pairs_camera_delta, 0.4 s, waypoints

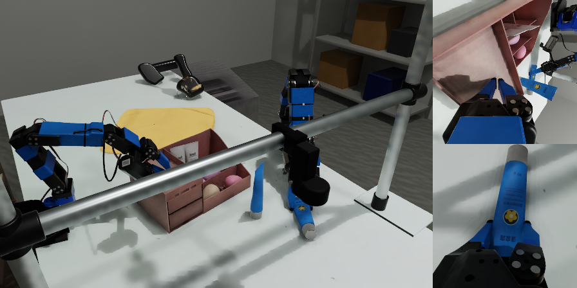R 206 145 824, 4 100 -6, -99 3 -11, 38. L -107 52 778, 68 51 53, 68 -71 -19, 6. Camera 554, 0 -86 -51

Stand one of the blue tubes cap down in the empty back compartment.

R: position x=-20 y=-88 z=-57 rotation rx=+1.2 ry=-24.7 rz=+3.4 grip=-38 | L: position x=-4 y=+8 z=+4 rotation rx=+0.0 ry=+0.0 rz=+0.1 grip=-1
